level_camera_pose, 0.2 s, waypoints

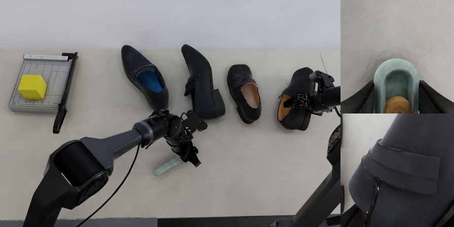R 470 811 466, -39 87 30, 91 41 -3, 72. L 89 829 301, 36 93 1, 54 -20 -82, 42. Camera 859, 3 88 47, 100 -4 0
R617703366461587530591541497072 L522707325536593501554480418042

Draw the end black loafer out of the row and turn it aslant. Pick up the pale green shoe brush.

R617703366461587530591541497031 L522708324535594500555479419000
